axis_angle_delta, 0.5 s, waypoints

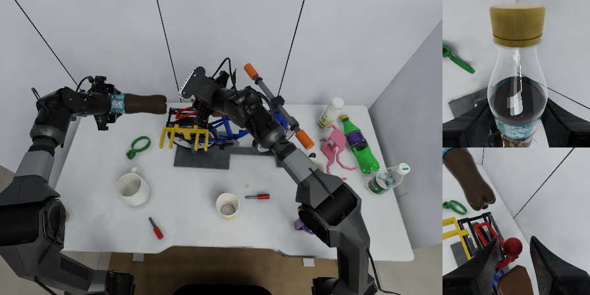R 468 74 316, 63 52 -58, 77 -49 41, 40. L 476 326 263, 63 -14 -76, 76 -3 64, 54. Camera 1 -6 850, 49 2 -87, 3 -100 -1

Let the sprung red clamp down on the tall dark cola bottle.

right position: -0.1 0.1 -0.1; rotation: 0.09 -0.97 0.21 0.5; gripper: 2.3
left gripper: 4.3
